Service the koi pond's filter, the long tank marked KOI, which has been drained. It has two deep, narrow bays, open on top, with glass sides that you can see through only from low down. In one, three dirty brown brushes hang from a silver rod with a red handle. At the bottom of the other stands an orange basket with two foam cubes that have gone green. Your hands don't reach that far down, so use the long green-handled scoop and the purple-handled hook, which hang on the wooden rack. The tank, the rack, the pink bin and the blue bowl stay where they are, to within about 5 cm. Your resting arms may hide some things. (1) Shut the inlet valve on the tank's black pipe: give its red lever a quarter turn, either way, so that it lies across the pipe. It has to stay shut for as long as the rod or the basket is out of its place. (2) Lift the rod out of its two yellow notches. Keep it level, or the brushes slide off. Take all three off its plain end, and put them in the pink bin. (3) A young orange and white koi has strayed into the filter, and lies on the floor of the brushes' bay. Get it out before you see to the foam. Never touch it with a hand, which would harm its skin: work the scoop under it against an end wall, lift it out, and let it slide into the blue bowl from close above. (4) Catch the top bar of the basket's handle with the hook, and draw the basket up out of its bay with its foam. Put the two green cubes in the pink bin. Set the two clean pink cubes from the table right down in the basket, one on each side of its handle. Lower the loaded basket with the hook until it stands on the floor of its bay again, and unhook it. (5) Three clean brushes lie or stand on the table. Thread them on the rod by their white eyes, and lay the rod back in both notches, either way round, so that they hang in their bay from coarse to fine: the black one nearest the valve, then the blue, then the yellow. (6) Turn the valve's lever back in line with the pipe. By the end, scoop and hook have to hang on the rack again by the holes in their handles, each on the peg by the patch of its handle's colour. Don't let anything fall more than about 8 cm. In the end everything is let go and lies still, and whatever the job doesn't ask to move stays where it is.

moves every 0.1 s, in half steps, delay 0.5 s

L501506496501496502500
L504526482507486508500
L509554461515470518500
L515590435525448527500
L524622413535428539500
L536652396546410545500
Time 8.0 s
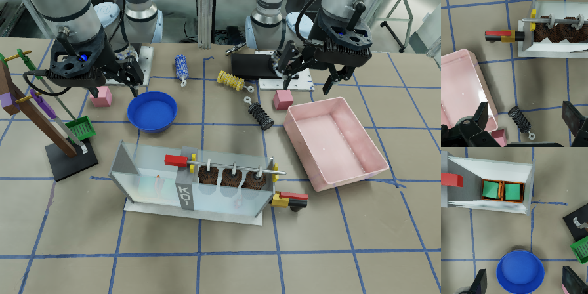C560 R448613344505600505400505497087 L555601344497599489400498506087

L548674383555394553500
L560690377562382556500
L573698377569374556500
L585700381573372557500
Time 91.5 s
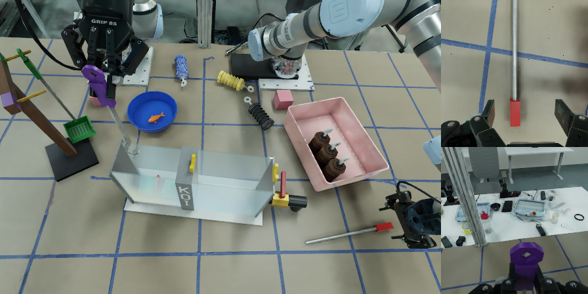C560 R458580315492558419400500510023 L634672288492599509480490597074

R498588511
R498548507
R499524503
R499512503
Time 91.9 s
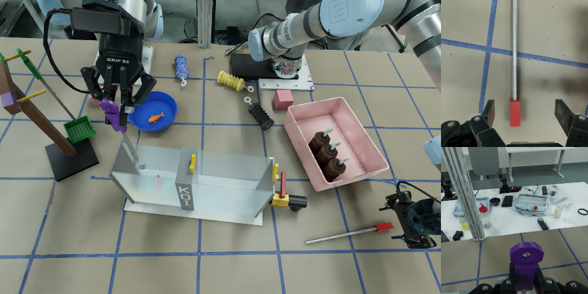C560 R458602313492557418400500510023 L634672288492599509480490597074

R498506501
hold
hold
hold
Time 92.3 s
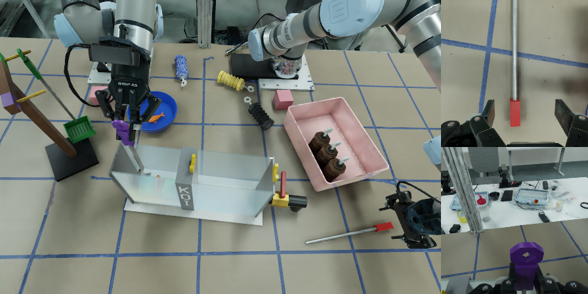C560 R458613315492557418400500510023 L634672288492599509480490597074

hold
R500512500
R500524500
R500524500
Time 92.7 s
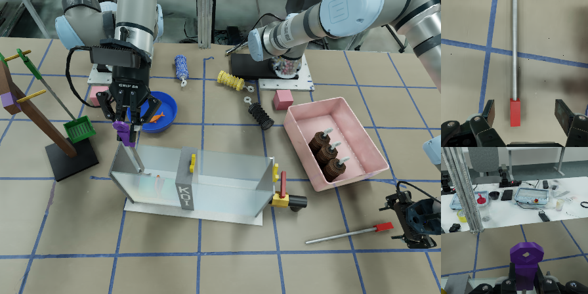C560 R458613315492557418400500510023 L634672288492599509480490597074

R500532500
R500536500
R500536500
R500540500
R502542499
R502538499
R508534499
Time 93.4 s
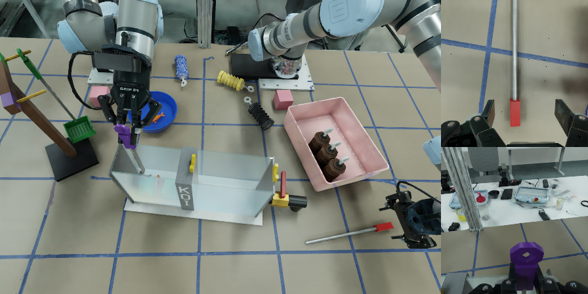C560 R458617315492557418400500510023 L634672288492599509480490597074

R515528499
R525520498
R531512498
R535506496
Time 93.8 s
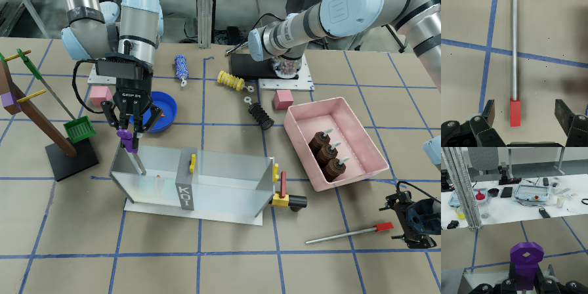C560 R458622315492557418400501510023 L634672288492599509480490597074

R537500496
R528490496
R519482500
R511472500
